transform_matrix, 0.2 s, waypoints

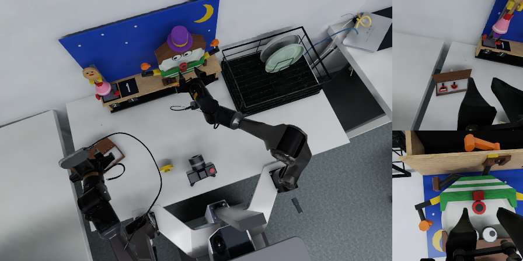R 476 -42 250, 93 8 -37, -6 100 7, 54. L 272 359 276, 73 16 -66, 22 -98 1, 37. Camera 23 72 1080, 26 -8 -96, -32 -95 0
right matrix: -0.375 -0.056 0.925 0.476 0.044 0.996 0.078 -0.042 -0.926 0.070 -0.371 0.250; gripper: 0.054
left matrix: 0.642 0.218 0.735 0.272 0.153 -0.976 0.156 0.359 0.751 0.012 -0.660 0.276; gripper: 0.037

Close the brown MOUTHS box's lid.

right matrix: -0.358 0.006 0.934 0.459 0.179 0.982 0.062 -0.055 -0.916 0.189 -0.353 0.258
left matrix: 0.724 0.282 0.629 0.296 0.220 -0.959 0.176 0.386 0.653 0.011 -0.757 0.255; gripper: 0.036
